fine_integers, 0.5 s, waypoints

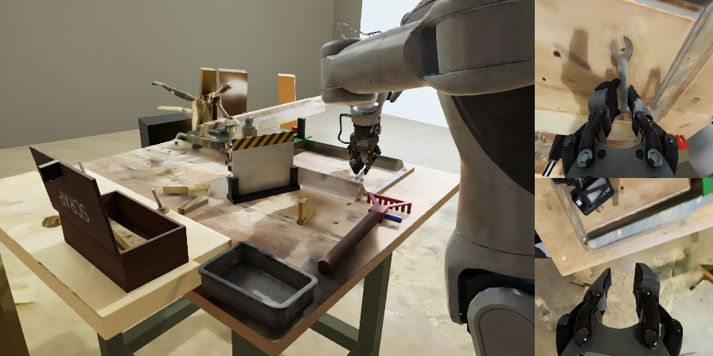R 439 -394 199, 12 40 -91, 96 -28 0, 33. L 383 -180 26, 4 -13 -99, -96 -28 0, 10. Camera -155 789 427, 64 -67 -37, -73 -69 0
43858,-39367,19895,-22729,-16978,-5015,3342,38348,-18041,2591,24396,-18390,1692,960

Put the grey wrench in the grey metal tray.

43867,-39359,19912,-22728,-16975,-5017,3435,38543,-18149,5820,24378,-18383,1787,0
